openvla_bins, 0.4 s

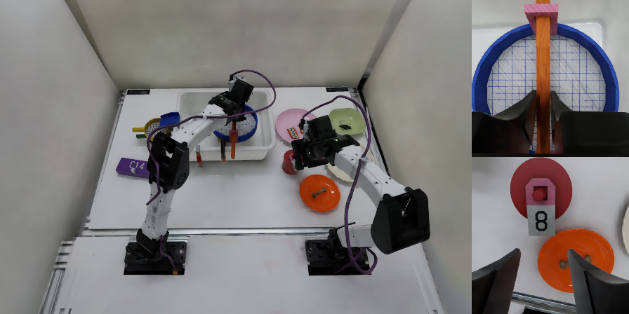R 246 23 966, -15 7 99, 97 -21 16, 55. L -6 -164 1045, 1 -27 96, 100 2 0, 14. Camera 959, 0 -52 -85

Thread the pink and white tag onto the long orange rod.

128 128 128 128 128 128 164 128 128 128 127 128 128 1
